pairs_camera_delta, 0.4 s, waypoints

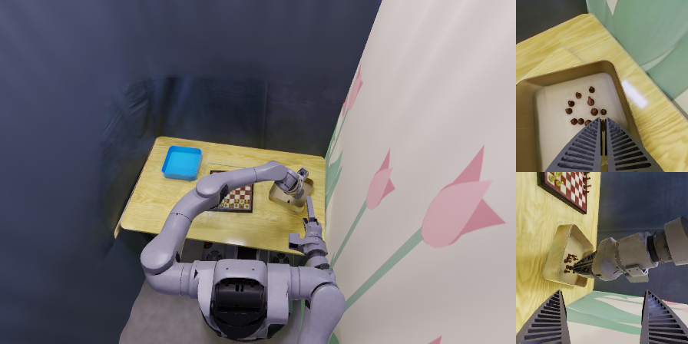R 209 160 1242, 0 -60 80, 1 -80 -60, 119. L 200 108 1453, 25 23 94, 75 56 -34, 5. Camera 1333, 3 -55 -83

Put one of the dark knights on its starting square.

L: position x=-129 y=-71 z=+3 rotation rx=-0.5 ry=+8.3 rz=+12.4 grip=-5
